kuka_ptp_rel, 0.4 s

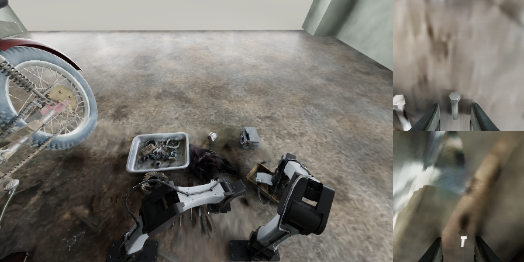R joints -30 100 59 -49 0 -103, 250 -400 17, 0 0 -100, 95 -30 0, 28. L joints -66 122 90 -58 0 -66, 160 -109 14, -1 2 -100, 0 -100 -2, 26. Camera -46 -13 825, 66 0 -75, 0 -100 0

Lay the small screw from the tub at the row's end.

R: PTP_REL {A1 0.02, A2 -0.20, A3 -0.22, A4 0.02, A5 0.00, A6 0.02}
R: GRIP(28.1)
L: PTP_REL {A1 1.71, A2 -8.62, A3 -2.30, A4 -4.67, A5 0.16, A6 1.96}
L: GRIP(27.7)
